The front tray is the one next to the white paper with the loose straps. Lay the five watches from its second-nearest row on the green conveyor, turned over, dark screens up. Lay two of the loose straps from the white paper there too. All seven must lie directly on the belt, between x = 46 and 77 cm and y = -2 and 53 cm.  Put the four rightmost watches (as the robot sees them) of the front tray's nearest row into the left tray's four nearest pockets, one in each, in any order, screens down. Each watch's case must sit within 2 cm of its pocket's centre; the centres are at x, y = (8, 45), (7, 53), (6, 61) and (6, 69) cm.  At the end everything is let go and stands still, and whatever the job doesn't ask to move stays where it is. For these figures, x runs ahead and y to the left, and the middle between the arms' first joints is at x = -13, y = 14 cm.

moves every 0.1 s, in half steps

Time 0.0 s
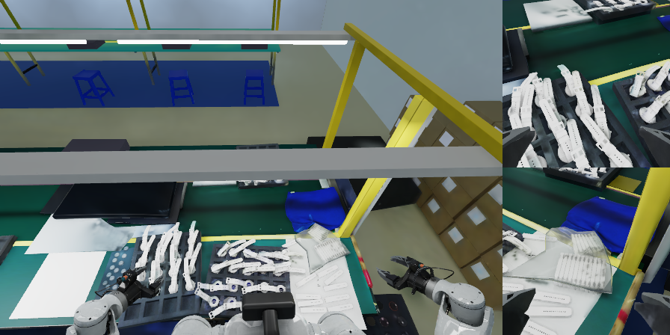C546 R638732335460557572586497551079e617715230 L409733331530558576593499464079e424727218

R500500500500500500460 L500500500500500500460
R500500500500500500460 L500500500500500500460
R500500500500500500466 L500500500500500500468
R500500500500500500486 L500500500500500500487
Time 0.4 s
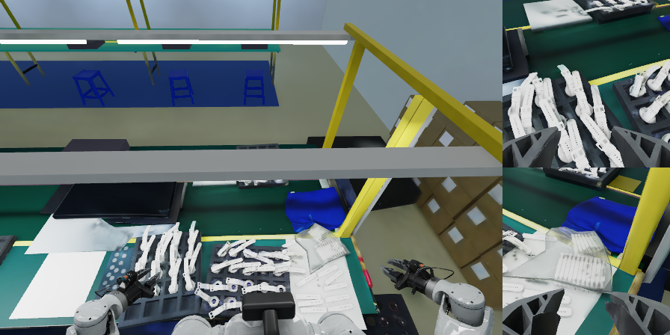C546 R638732335460557572586497551037e617715230 L409733331530558576593499464038e424727218

R500500500500500500495
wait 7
L504502502e500502502
L513508509500504498500e497506508
L529516520502510496500e495512516
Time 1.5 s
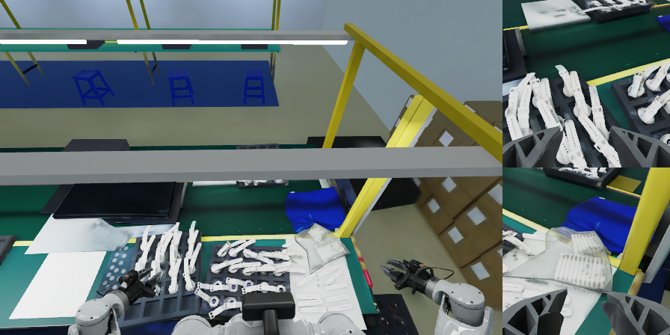C546 R638732335460557572586497551032e617715230 L411734332532558575593498462035e424728220

L546522529502518494500e490518525
L562528536503522492500e488524533
L577530543503526490500e487528539
L591532544503530490500e487530547
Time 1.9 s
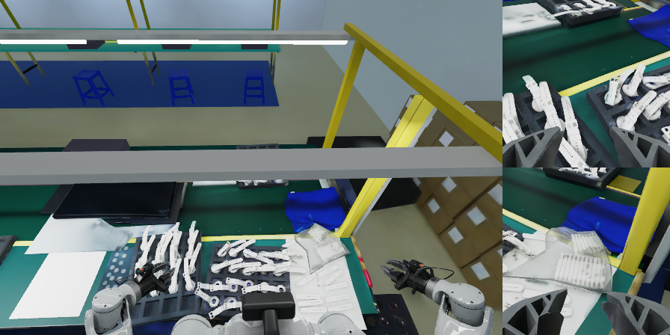C546 R638732335460557572586497551032e617715230 L424739339546555570585494448035e422733226

L603534545503534490500e487530551
L615532542505538492500e486530557
L624532536504542494500e486528561
L631530527504544496500e486524565
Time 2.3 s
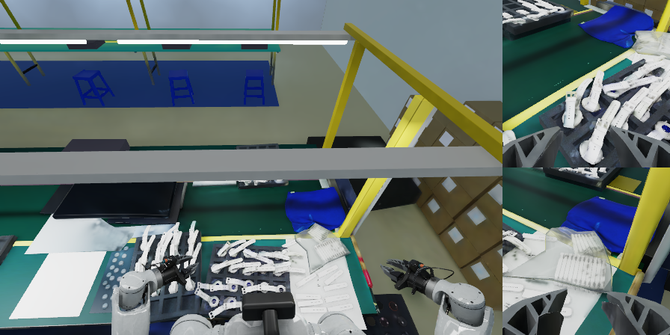C546 R638732335460557572586497551032e617715230 L447746347566551556568493427035e419738237

L633530519502546498500e485520567
L634530507502546500500e485516567
L627530496504546502500e486512565
L619532486504546504500e488508563
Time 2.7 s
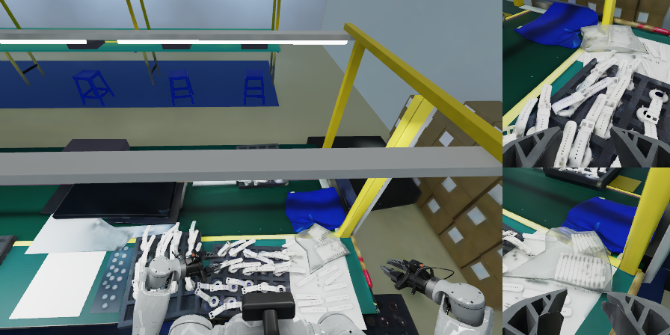C546 R638732335460557572586497551032e617715230 L470751348578550537545495411035e417741248

L608534479501544508500e488504563
L596536470501542510500e488500559
L582536465503540510500e488498553
L569536464501536510500e491496547
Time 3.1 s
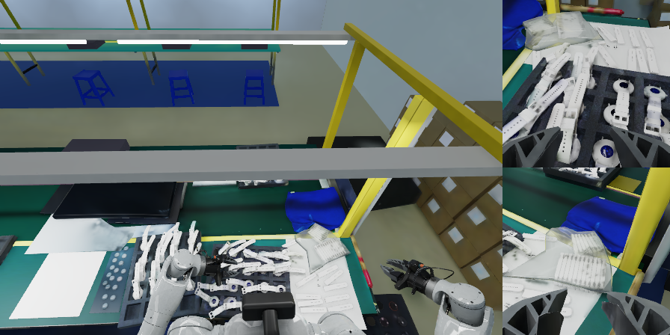C546 R638732335460557572586497551032e617715230 L491760342582556511514499401035e414742261

L554534466501532510500e491494544
L542530469501528510500e492494536
L530526472499522508500e494494528
L519520479500514506500e495494520
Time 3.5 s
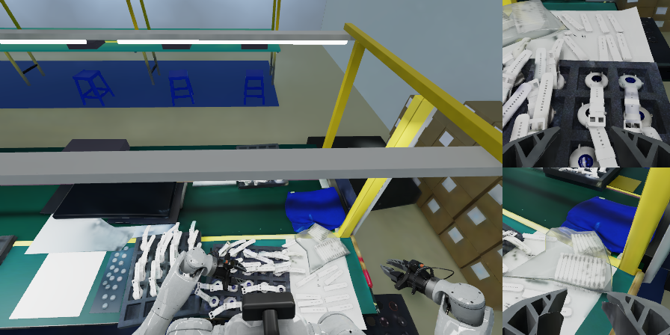C546 R638732335460557572586497551032e617715230 L499765336580561497497500400035e413741267

L509514489500508504500e497496510
L502506496e500498504
hold
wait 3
L516518497500500506500e508506507
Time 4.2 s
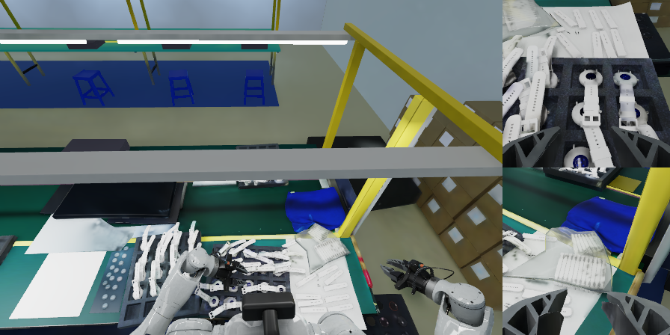C546 R638732335460557572586497551032e617715230 L500766335579561495495500400035e413740268

L553552490499500516500e525520522
L583568482501502522500e540530533
L578550477503504518500e534526528
L541516485502504506500e517512515
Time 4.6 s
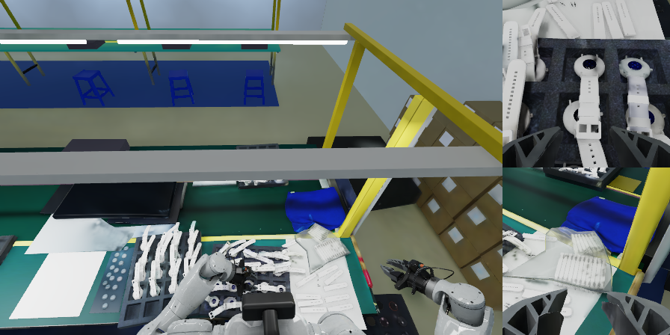C546 R638732335460557572586497551032e617715230 L511778332569572496495499400035e418745273

L512500495
L502496500
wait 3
L510506501
L518514499
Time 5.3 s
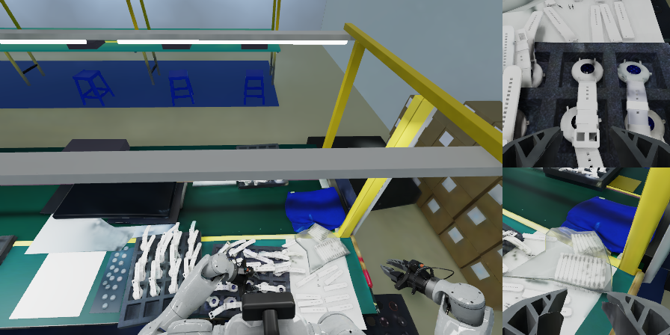C546 R638732335460557572586497551032e617715230 L513779332569572496494500400035e419746274

L522522497
L522522497
L520522497e501500510
L520522497e501498510
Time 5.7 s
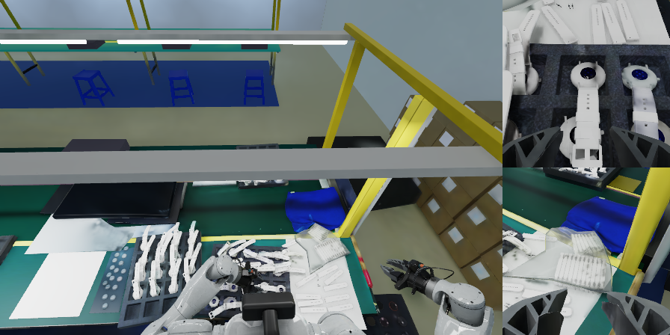C546 R638732335460557572586497551032e617715230 L518782332570572496495500400035e421747275

L518524497
L520522497
L520520497
L520522497
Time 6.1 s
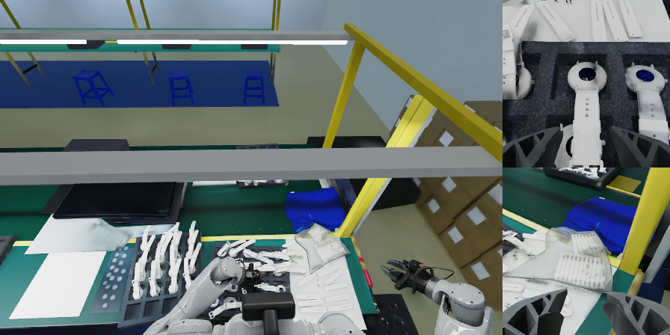C546 R638732335460557572586497551032e617715230 L522787331569572496494500400035e423748276

L516518499
L512514499
L508510501
L506508500
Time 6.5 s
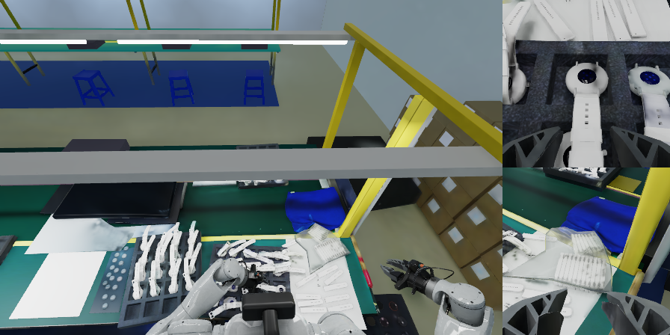C546 R638732335460557572586497551032e617715230 L524789331569572496494499400035e425749276

L504506500502502500465
L502504500502502500465
L500502500500500500478
L500502500500500500482
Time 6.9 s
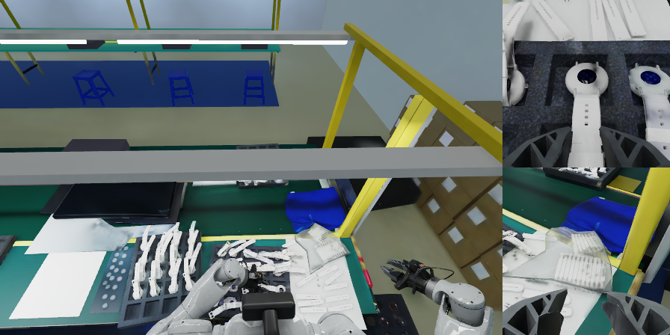C546 R638732335460557572586497551032e617715230 L524789331569572495493500400019e425749276

L500502500500500500482
L500502500500500500482
L500490500
L500478500
L500468500
L498466502
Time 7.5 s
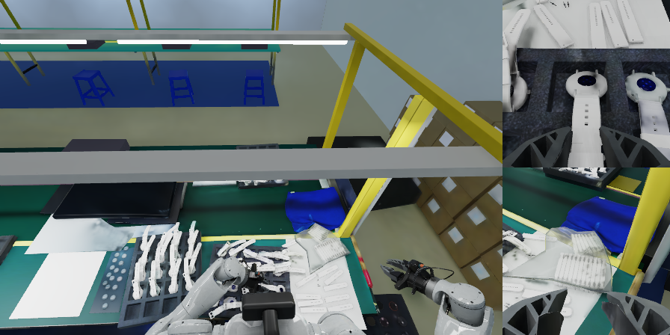C546 R638732335460557572586497551032e617715230 L524786331569572495494499400019e425749277

L498466502
L500466502
L500468502
L498468502
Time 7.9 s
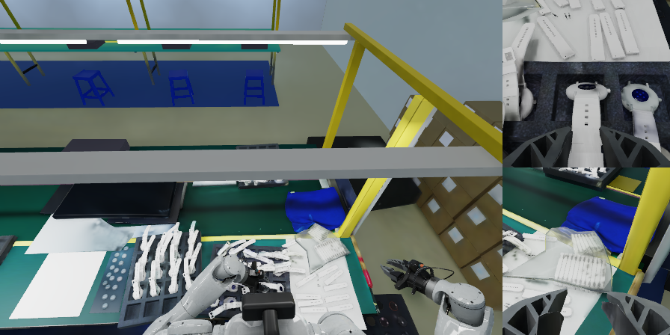C546 R638732335460557572586497551032e617715230 L524780331569572495494499400019e425748279

L498478502
L498490502
hold
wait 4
L502494506e501498508
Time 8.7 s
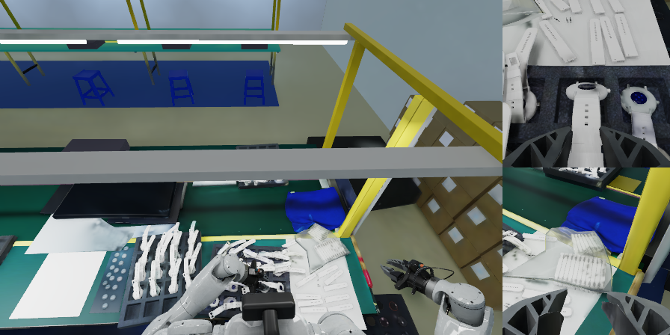C546 R638732335460557572586497551032e617715230 L524778331569572496494500400019e424748279

L507484522506504502490e504494528
L509472545512508505490e506488555
L514458563518510505490e511478579
L517444579522512507490e512464595
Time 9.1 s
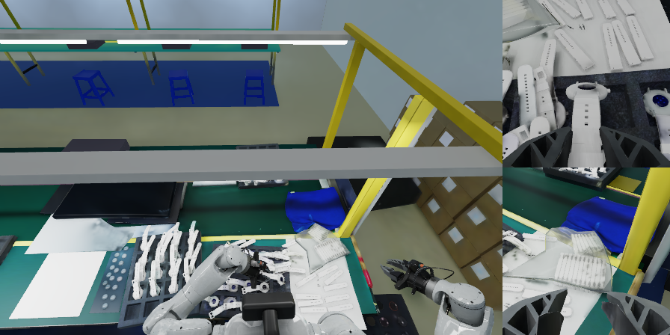C546 R638732335460557572586497551032e617715230 L526771341567574498488508401019e425744291

L516432587525516510490e515450607
L514422593527516512490e517436609
L510416591527512516490e515424603
L506414585527510518490e516416593
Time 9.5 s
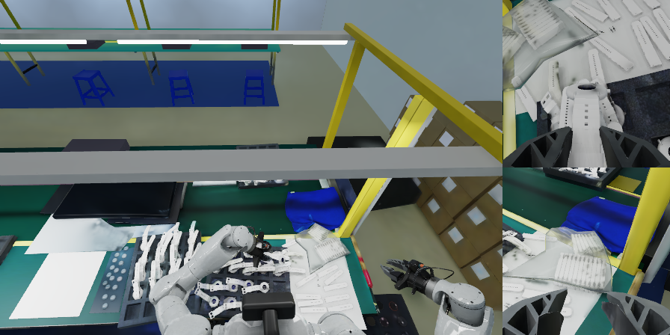C546 R638732335460557572586497551032e617715230 L528756358560580505477524406019e428732311

L503416576527510516490e515416579
L500424564523508514490e512422561
L499440546517504513490e509436545
L500464528509502509490e508460527
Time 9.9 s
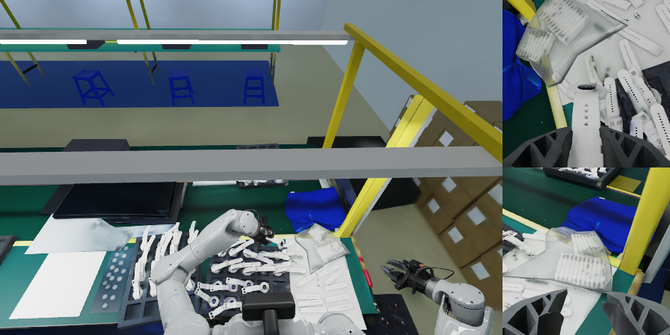C546 R638732335460557572586497551032e617715230 L528742369553583514470535411019e430718322

L501486512e503484510
L500500504
hold
hold
hold
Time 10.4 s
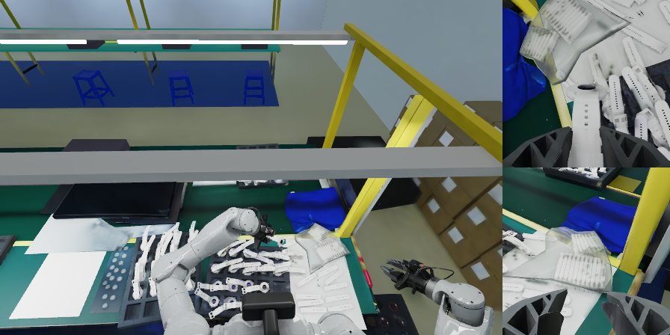C546 R638732335460557572586497551032e617715230 L528741370552584515469535412019e431717323

hold
L501506510504500500490e502500502
L502520536510496505490e508500505
L499540574519492511490e517500509
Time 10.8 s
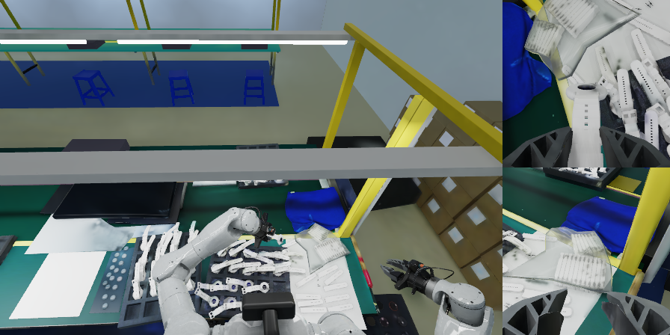C546 R638732335460557572586497551032e617715230 L528744375550584521470539413019e432717324

L495560606529492518490e525498514
L487574627536494524490e531496516
L478582643544496531490e537496519
L472582650552502538490e541494519
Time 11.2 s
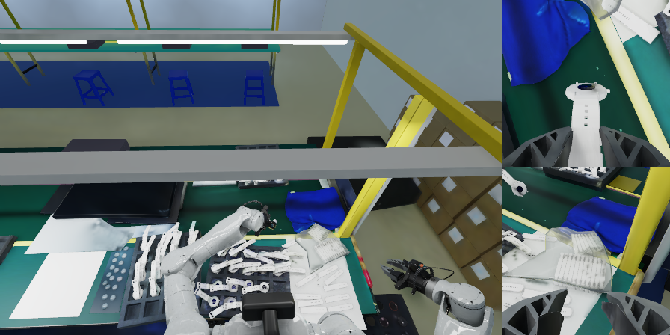C546 R638732335460557572586497551032e617715230 L525757403534581547463558427019e439716327

L468576648555510544490e547494519
L466566642557520550490e549492519
L469552630558528556490e551490517
L474538615556536560490e551488515
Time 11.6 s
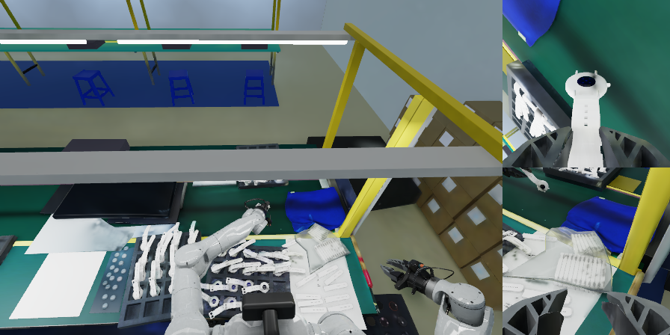C546 R638732335460557572586497551032e617715230 L521768431519563575431563464019e449714331

L484528595550542563490e549488513
L487520579542544563490e549486511
L490516563534544562490e545486509
L487512551528542558490e540488507
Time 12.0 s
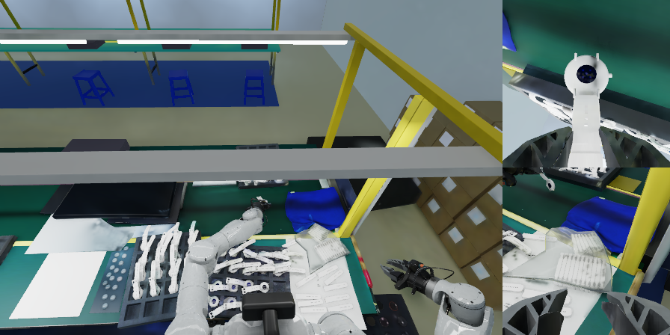C546 R638732335460557572586497551032e617715230 L520772446522548585405531507019e458712333

L485510541521536551490e534490504
L482506531515528545490e528490504
L486502523510520535490e522492503
L489500513507512520490e512496501
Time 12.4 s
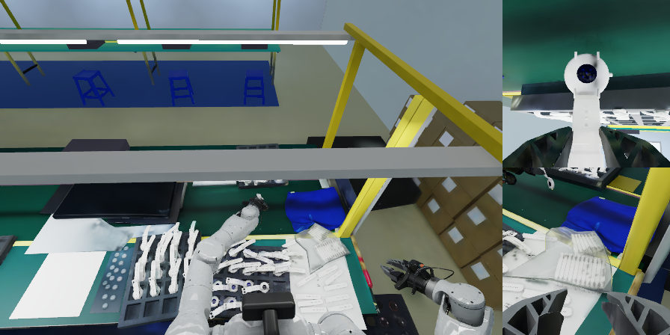C546 R638732335460557572586497551032e617715230 L518773452525547585404502527019e463710334

L496498506503504508490e504498500
hold
hold
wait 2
L498512500
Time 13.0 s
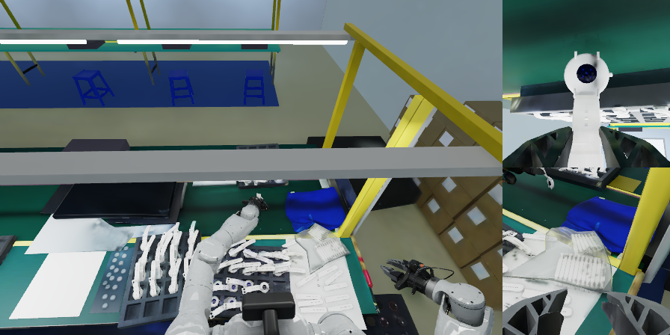C546 R638732335460557572586497551032e617715230 L517773452525547585404500528019e464710334

L498524498
L497530488
L495526482
L494520476
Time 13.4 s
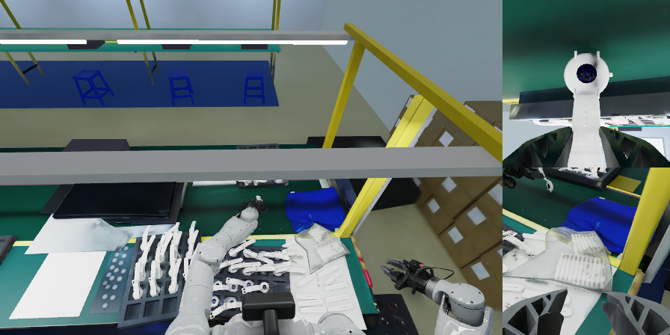C546 R638732335460557572586497551032e617715230 L516777450524546585404499528019e463712333

L494516472
L496512470
L496508470
L494508470
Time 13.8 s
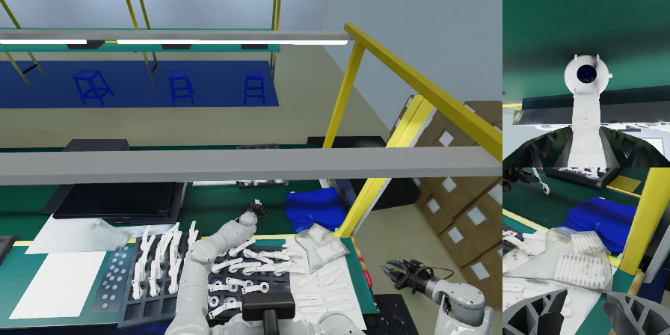C546 R638732335460557572586497551032e617715230 L515779445524546585404499528019e456712333

L494510470
L494512468
L494512468
L494514472494502500490
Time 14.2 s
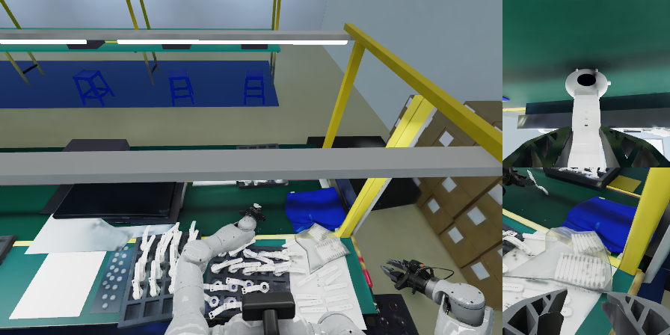C546 R638732335460557572586497551032e617715230 L513781439524547585404499528019e450711333

L496512476492502501490
L497506486
L497508486496500500490
L495512484494500500490
